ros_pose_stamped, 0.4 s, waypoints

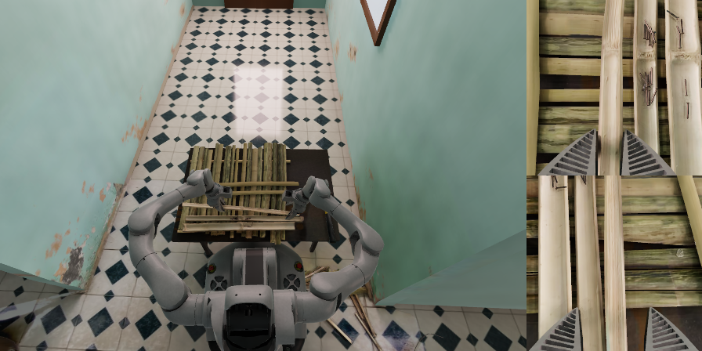R 534 -183 62, 8 30 -95, 99 -11 5, 71. L 563 169 69, 5 -16 -99, -100 4 -5, 26. Camera -122 -40 1408, 55 -1 -83, -2 -100 0
right_pose: {position: {x: 0.5345, y: -0.1827, z: 0.0619}, orientation: {x: -0.734, y: -0.660, z: -0.135, w: 0.086}}
right_gripper: {position: 0.0713}
left_pose: {position: {x: 0.5635, y: 0.1693, z: 0.0686}, orientation: {x: 0.689, y: -0.719, z: 0.074, w: 0.040}}
left_gripper: {position: 0.0261}

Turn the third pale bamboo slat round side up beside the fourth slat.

right_pose: {position: {x: 0.5385, y: -0.1798, z: 0.0646}, orientation: {x: -0.732, y: -0.662, z: -0.134, w: 0.085}}
right_gripper: {position: 0.0739}
left_pose: {position: {x: 0.5616, y: 0.1707, z: 0.0868}, orientation: {x: 0.692, y: -0.717, z: 0.073, w: 0.041}}
left_gripper: {position: 0.0083}
